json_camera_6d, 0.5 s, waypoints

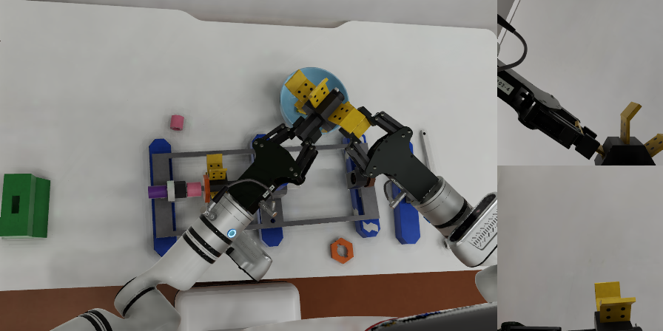R 153 -56 610, -73 -67 -8, 67 -74 5, 30. L 79 -46 611, 68 -73 6, -65 -55 53, 22. Camera 892, 17 -23 -96
{"right": {"position": [0.153, -0.056, 0.610], "rotation": [0.094, 0.019, -0.995, 0.673, -0.738, 0.049], "gripper": 0.030}, "left": {"position": [0.079, -0.046, 0.611], "rotation": [0.352, 0.394, 0.849, -0.647, -0.553, 0.525], "gripper": 0.022}}

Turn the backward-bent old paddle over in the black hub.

{"right": {"position": [0.145, -0.046, 0.610], "rotation": [0.092, 0.019, -0.996, 0.672, -0.739, 0.048], "gripper": 0.023}, "left": {"position": [0.079, -0.046, 0.611], "rotation": [0.353, 0.394, 0.849, -0.647, -0.552, 0.525], "gripper": 0.000}}
